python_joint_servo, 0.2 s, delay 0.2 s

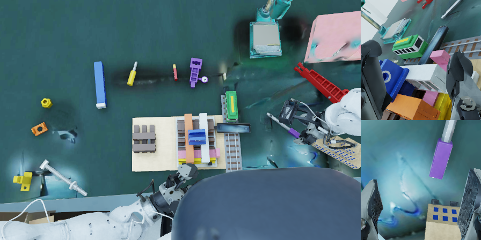R joints 30 -39 -72 -93 -7 -24 22, 362 -345 76, 3 23 -97, 85 -52 -10, 66. L joints 54 -48 14 -94 89 46 25, 245 -4 136, 50 -86 6, -63 -41 -66, 48. Camera 170 52 1050, 26 -2 -97, -7 -100 0
right.servo_j([0.527, -0.680, -1.260, -1.615, -0.130, -0.413, 0.388])
right.gripper.move(0.066)
left.servo_j([0.941, -0.842, 0.242, -1.638, 1.559, 0.797, 0.439])
left.gripper.move(0.048)

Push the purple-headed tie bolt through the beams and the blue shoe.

right.servo_j([0.555, -0.602, -1.267, -1.677, -0.115, -0.292, 0.428])
left.servo_j([1.007, -0.829, 0.158, -1.638, 1.605, 0.752, 0.439])
left.gripper.move(0.049)
